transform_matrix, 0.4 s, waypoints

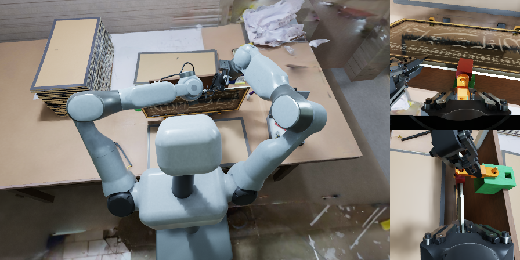R 499 -162 315, 18 41 -89, 98 1 20, 10. L 521 -74 361, 65 -8 -76, -5 99 -15, 20. Camera -193 -37 1215, 47 -3 -88, -9 -100 -1
right matrix: -0.095 0.979 0.182 0.499 0.912 0.012 0.411 -0.162 0.400 0.205 -0.893 0.315; gripper: 0.010
left matrix: -0.758 -0.052 0.650 0.521 -0.135 0.988 -0.078 -0.074 -0.638 -0.147 -0.756 0.361; gripper: 0.020

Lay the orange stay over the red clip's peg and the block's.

right matrix: -0.090 0.981 0.172 0.499 0.911 0.011 0.412 -0.163 0.402 0.194 -0.895 0.314; gripper: 0.000
left matrix: -0.755 -0.052 0.653 0.520 -0.137 0.987 -0.080 -0.074 -0.641 -0.150 -0.753 0.360; gripper: 0.032
